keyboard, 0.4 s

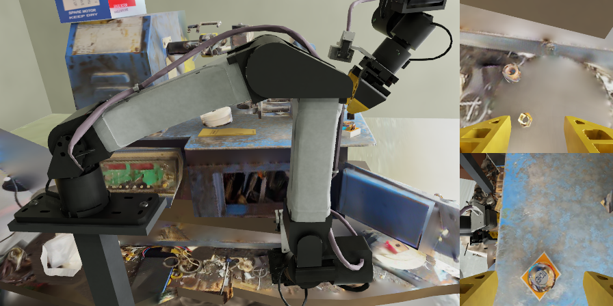R 220 216 704, -64 77 5, 13 5 99, 64. L 81 508 588, -1 61 79, 100 -2 2, 39. Camera 545, -4 40 92, 100 9 0

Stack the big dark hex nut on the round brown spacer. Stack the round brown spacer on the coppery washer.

R> d7 r6 w49 q6 j3 x5 L> a18 r1 w8 i1 e4 z2
